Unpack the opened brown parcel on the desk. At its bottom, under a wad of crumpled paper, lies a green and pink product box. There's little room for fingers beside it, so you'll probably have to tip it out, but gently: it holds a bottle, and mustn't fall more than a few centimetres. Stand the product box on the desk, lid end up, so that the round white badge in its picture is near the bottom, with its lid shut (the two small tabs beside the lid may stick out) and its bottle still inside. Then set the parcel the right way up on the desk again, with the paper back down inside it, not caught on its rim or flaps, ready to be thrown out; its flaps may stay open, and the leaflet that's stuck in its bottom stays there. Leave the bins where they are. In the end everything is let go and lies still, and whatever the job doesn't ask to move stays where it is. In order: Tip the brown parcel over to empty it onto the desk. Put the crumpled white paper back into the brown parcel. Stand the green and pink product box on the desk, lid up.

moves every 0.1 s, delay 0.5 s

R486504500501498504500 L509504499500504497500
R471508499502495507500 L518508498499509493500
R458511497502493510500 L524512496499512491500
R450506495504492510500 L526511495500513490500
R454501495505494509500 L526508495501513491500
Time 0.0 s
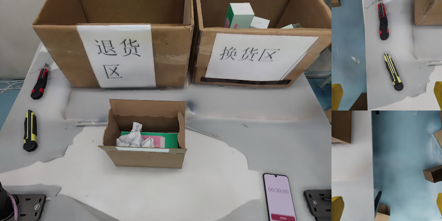C558 R669581342498588548600501502094 L377582335501589545600499499094

R455503495505494510500 L526507495502513491500
R455505496504494511500 L527507496502513490500
R456507496503495512500 L526508495501513490500
R455506496503494512500 L526508495501513490500
R454506495504494512500 L527509495501513490500
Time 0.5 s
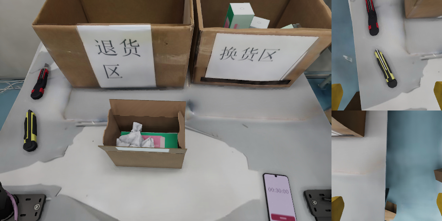C558 R656588340487588545599509511094 L382587333512591540599491491094

R455505495504494512500 L527508495501513490500
R454505495504494512495 L527508494502513489495
R454505496504495513495 L527507494502513489495
R456505496503495513500 L527507494502513489500
R456505496503495513500 L528507494501513489500
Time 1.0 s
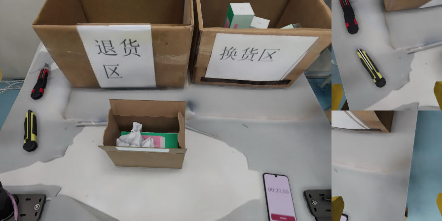C558 R640594338473586543596520520094 L390593331526590535596481479094

R455504497503494513500 L528507494501513489500
R456504496503494513500 L527507494501513489500
R455504496503494514500 L526508494501513488500
R455504496503494514500 L527508493501513488500
R456503496503494514500 L526509493500512488500
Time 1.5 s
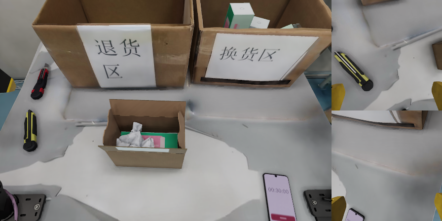C558 R625599336460582541591530528090 L397598329538588529591471469090

R455502496504494514494 L527509493500513488494
R455501497504494515494 L527509494500513488494
R455500496504494515500 L527509494500512488500
R455499497504494515500 L527510494499512487500
R455499497504493515500 L526510493499512487500
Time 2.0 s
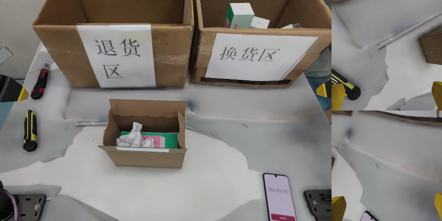C558 R608606333446577535583541538090 L405603327549584521583462458090

R456498497504493515500 L526509494499512487500
R455498496504493516500 L526509493499512487500
R454498495504492516500 L527509492499512487500
R455497495504492516500 L526509492499512487500
R455497495503492516495 L526509492498512486500
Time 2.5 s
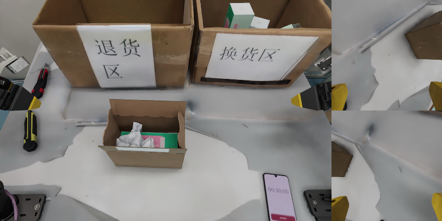C558 R589612329432568528571552547085 L414609324561579511571452448084

R454498494503492516495 L527509492498512486500
R457499494502492515500 L526508491498512486500
R456498493503492515500 L527508490498512486500
R456497493503491516500 L527509490498512485500
R461495493503492515500 L525507490498511486500
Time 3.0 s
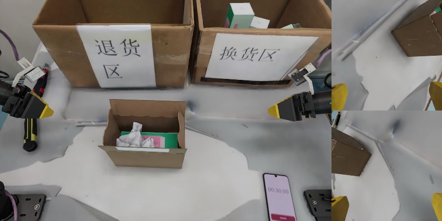C558 R573617325421557520558560555083 L421615322569572499558444441084

R460495493503492515500 L526508490498511485500
R458494492504492516500 L527508489498512485500
R463493492503493515500 L524506490498510486500
R464494490503492515500 L524507489497511485500
R462492490503492516500 L526507489497511484500
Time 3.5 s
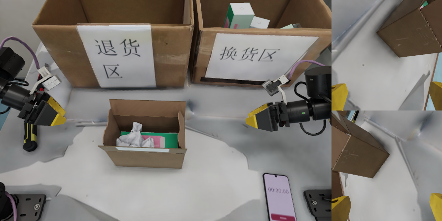C558 R558623321413548511544567560080 L429621319575565488545437436084

R466492491503493515500 L523506489497510486500
R464494488502492515500 L524507488496510486500
R463492488503492516500 L524506488496510485500
R465492488503492516500 L523506489496509486500
R469493490502493513500 L519504490496507488500
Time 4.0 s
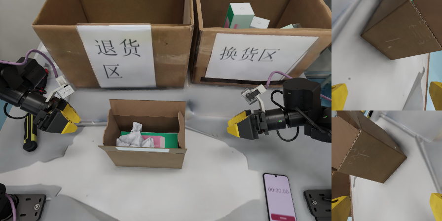C558 R545627317407538502530571563080 L437626316579557476528432433084

R473489495503495512500 L515500492496505489500
R475488497503495511500 L513499493496504491500
R479491497502496509500 L511499493495503492500
R482493497501496507500 L510497494496503493500
R485493497501496506500 L509496496496502493500
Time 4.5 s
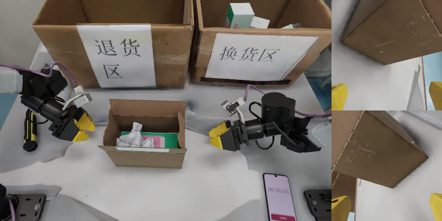C558 R532635310405528491517576563080 L446633312580547461510427433084

R486493497501497506500 L508496497496501494500
R487494497501497505500 L508495498496501494500
R488495496501497505500 L508494498496501494500
R488495497501497504500 L508495497496501494500
R489494498501497505500 L507494498496501494500
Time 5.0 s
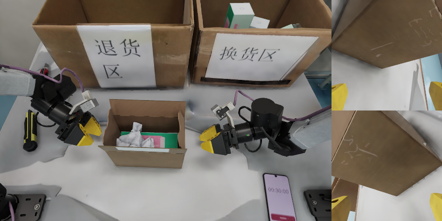C558 R526637309404524487510576564080 L448636310579543456504425434084

R491492499501498504500 L506493499497500494500
R492492500501498504500 L505492500497500495500
R493491499501498504500 L505491500497500495500
R493491499501498504500 L505491499497500495500
R494492499501498504500 L504491499497500495500
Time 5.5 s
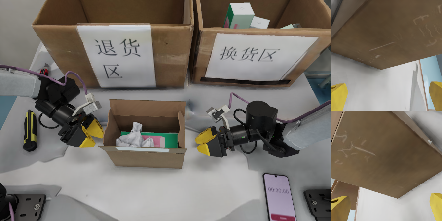C558 R523638307404523485508577563080 L449637309579542454503424435084

R494492499501499504500 L503493498496499496500
R495493499501499503500 L502495498497499498500
R497495499 L501497498
R498497501 L500498498
hold
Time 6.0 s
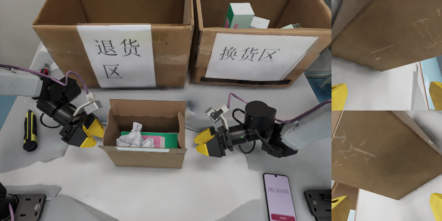C558 R522638307404522484507577563080 L450637309580540454500424435084

hold
hold
hold
R494504501502501499500 L510502501502500500500
R487506502504501499500 L522504502504499500500
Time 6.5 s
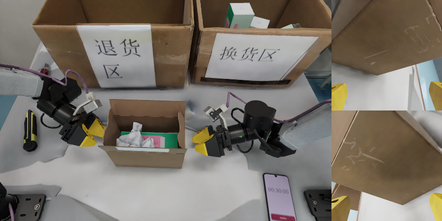C558 R521636307403519484504576564080 L451635309581536454498423436084

R480505502506501499500 L529504502507500499500
R478504503507502500500 L531501503508499497500
R482498504507503501500 L525494508509499494500
R486495505507503503500 L519490509509499491500
R489491505507503503500 L515486508508500491500
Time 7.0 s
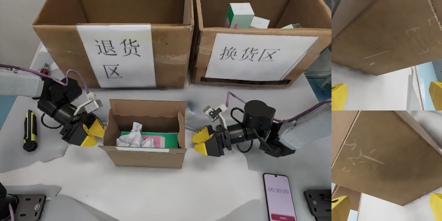C558 R519636307403519483504576565080 L453636308580537453499422438084

R488486505508503504500 L515483504507502491500
R488475505511503505500 L517473509511501489500
R487463505515502507500 L520465514515501488500
R489457505520502508500 L525460519523499485500
R491451506524503510500 L529457522529497483500
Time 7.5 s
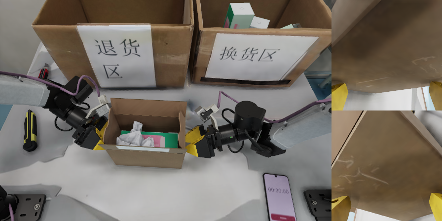C558 R514636307403518483502573568080 L460637307581537454498424436084

R494449507527504512500 L531460518533496481500
R496449508530505514500 L533463514536496480500
R499448508533505516500 L535465512538495479500
R500448508535505517500 L535463512540494478500
R501447508536505518500 L536460514542494476500
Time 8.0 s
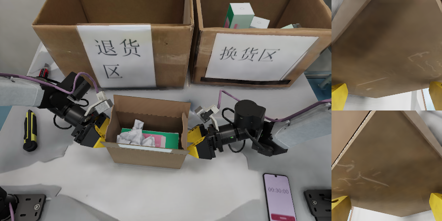C558 R515635306404522482501568574080 L461632309583538460499429430084

R501447508537504518500 L536455516543493475500
R502447507538503518500 L536450516544493473500
R503447506538502519500 L536445516546493471500
R504446505539501519500 L535442515547493469500
R504446504540500519500 L535439514547494468500
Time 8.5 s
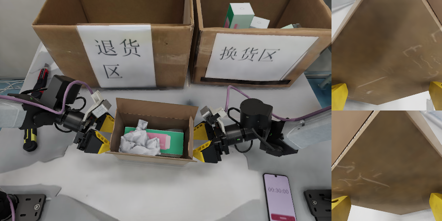C558 R519633306404525486501549587080 L466630306588539475500447415084

R504446505541500519500 L533443512547496470500
R503448505542500519500 L531449509546498474500
R500449504543500519500 L527450508548499476500
R497450503543499519500 L525450507548500478500
R495450501543499518500 L523449506549500479500
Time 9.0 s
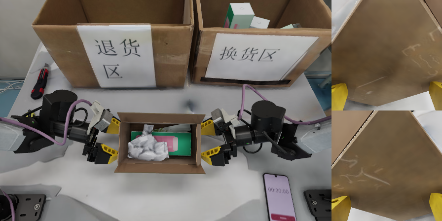C558 R525631307404526494500521598080 L471631305593535491500474404084

R494451500543499518500 L523448505549501480500
R494451498543499518500 L522448503549502480500
R494452496543499518500 L522448501548503481500
R494452495542498517500 L522448499548503481500
R494453494542498517500 L522448497548503481500
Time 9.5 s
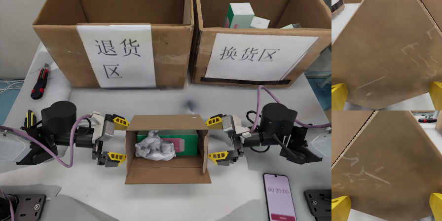C558 R529630308403525502499487599080 L475632306595531503501507400084

R493454493541497517500 L522450495547504481500
R493455492541497517500 L521450494547504482500
R493457492541497517500 L521450492546505482500
R494461492540498516500 L521450489546505482500
R494465492537498514500 L521453487543506483500
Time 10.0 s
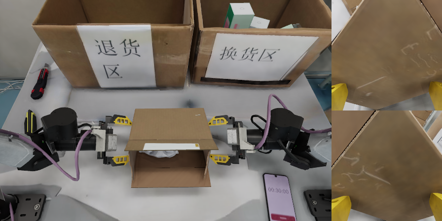C558 R530630309403521511499451587080 L477632307595528514501543410084

R494467492535498513500 L521456485540507484500
R493467493531498512500 L520455485536508485500
R492466493528498512500 L519455484533508485500
R491466493526498512500 L518455483531508485500
R490466493524499512500 L518456482530508486500
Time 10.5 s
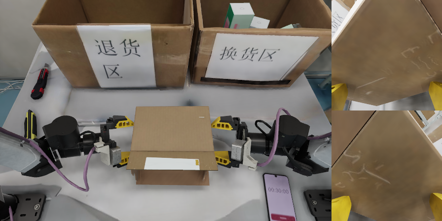C558 R532629308402515516499424565080 L479634309594523525501572431084

R490468493523499511500 L518458482529509487500
R491467493523499511500 L518458481528509487500
R491471492521498510500 L518462480526510488500
R490474491519497509500 L519467478524511489500
R490474492516496508500 L518467479521512490500
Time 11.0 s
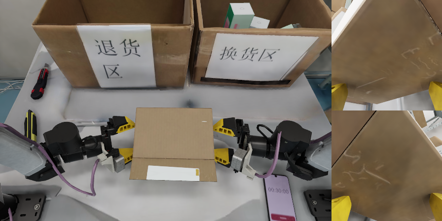C558 R533629308403511520499410544080 L479634310593518531500587450084

R490473493514495507500 L518467480519513491500
R490470494513494507500 L519464480517514491500
R490469496512493507500 L519462482516515491500
R489469499510492507500 L519461486515516490500
R488467502509491508500 L519459490513517489500
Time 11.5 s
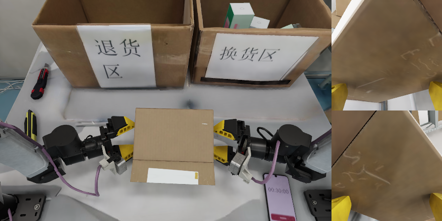C558 R533629308403508523499405531080 L479633311592514535499593464084

R487467507507491508500 L519458497512516489500
R487469510507491507500 L519460501511515490500
R487472510505490505500 L518464502510515491500
R488477508504490503500 L518470501508515493500
R488478507502489503500 L517472501506515494500
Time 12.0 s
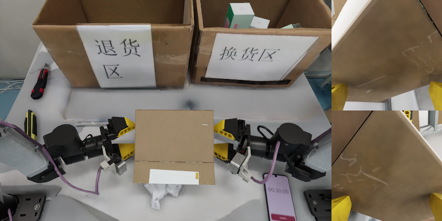C558 R533629311403508523498403524080 L479633312593515534495595470084

R489479506502490502500 L517473499506515494500
R489480503501490502500 L516474497505515495500
R489481497501490502500 L517475492506514494500
R489481494501490502500 L516474490505513494500
R490481493500491502500 L516473490505512494500
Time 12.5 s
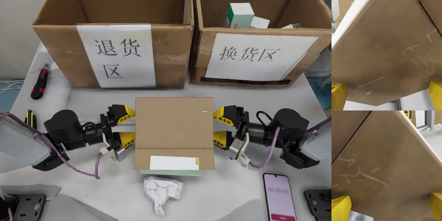C558 R533626319403506523499403523080 L479629320594513532497596471084

R490480494500491502500 L516471491505512494500
R490479495499492502500 L516469493505511494500
R489478496499492502500 L515469494505511493500
R490479495499492502500 L515469494505510493500
R490481493500492503500 L516470491505510493500
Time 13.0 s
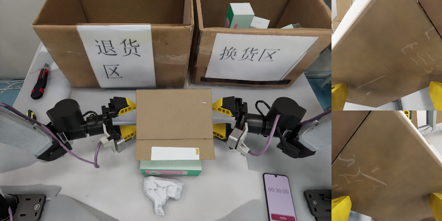C558 R533625325403508521497403525080 L479629325594515529495595468084

R490482490500492503500 L516471488506510493500
R490482488501493503500 L516471488507510492500
R489482488502493503500 L516470488508510492500
R489481488502493504500 L516469488508510491500
R490481488502493504500 L516469489509509491500
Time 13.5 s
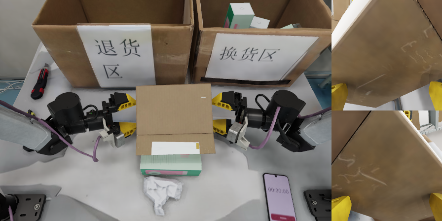C558 R533624328403510521496404528080 L479628328594517528493593464084

R490480488502493504500 L516468489509509491500
R489480488502493504500 L516468489509509491500
R490472483495493504500 L514460483502509490500
R491464478488493505500 L512452478495508489500
R490457475483492505500 L511445475489508488500
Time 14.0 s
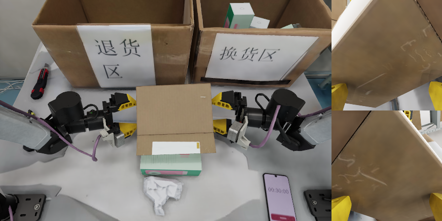C558 R533624328403511520495404529080 L479629327594519527492593463084

R489458475479491506500 L509446475485508488500
R489466478475490504500 L507458478481508490500
R489472480473491503500 L507467481478507492500
R489474483472491502500 L506469484477507492500
R489472484473491503500 L506467486477507491500
R487475488473491504500 L505470490478507491500
R487479491473492504500 L504474494478506491500
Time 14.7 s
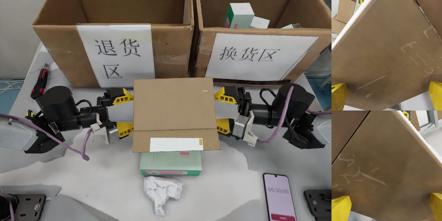C558 R532614325402509515499411546080 L478616322596515522498586449084

R486483495472492503500 L503478497477506491500
R485489499472493502500 L502480498477506491500
R486495503471494500500 L502480498478506490500
R487499505471495499500 L503479500478506490500
R487499505471496499500 L504479502478505489500
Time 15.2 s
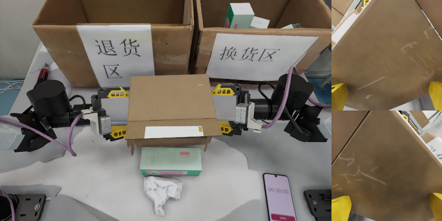C558 R530610324401512508497429570080 L477614320597518518502566425084

R487500505470496499500 L504479504479505490500
R487501505471496498500 L503479505479504490500
R486500505471496498500 L503478506480503489500
R487503503471496497500 L504480507480502490500
R488506502471497496500 L504483507481501490500
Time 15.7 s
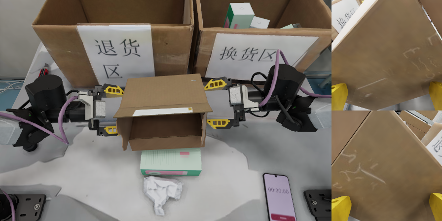C558 R526610326401512499494457590080 L473616322597521513505535407084

R489510499472497495500 L505485507481501491500
R489512497472497494500 L505487507482501492500
R489514496472496493500 L505488507483500492500
R489515495472496492500 L505489508483500493500
R489515494473495492500 L505491509483500493500
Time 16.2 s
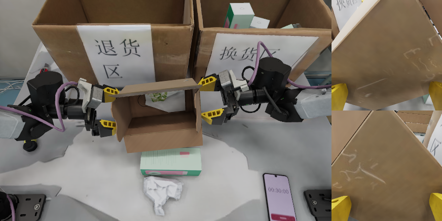C558 R522613331401513493492492599080 L470619324597522507507499400084

R489515493473495492500 L505492509484500493500
R489515493473495493500 L505493511484499493500
R489515493473495493500 L506493513485499493500
R489514495475495494500 L505493515488498493500
R488513496477495494500 L505495517490497494500
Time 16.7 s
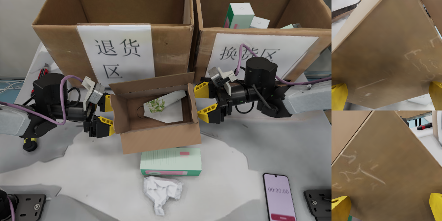C558 R520620332403518485491530595080 L468625323597523498508459409084

R489510497484496496500 L506493520496496494500
R490509497489497497500 L507493521502495494500
R492508496493498498500 L508492521506495494500
R493507496496499499500 L508493522509495495500
R493507496497500499500 L508493521510494495500
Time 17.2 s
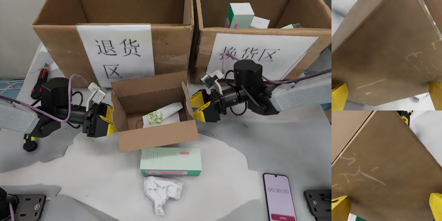C558 R518629332405519475491560579080 L466632321597521489507430429084

R494508497498500499500 L507495521510494496500
R496510497497500498500 L506497519509494497500
R498512497497500498500 L504499517509495498500
R502510498497501497500 L500498514508496498500
R506509500497501497500 L497497512507496498500
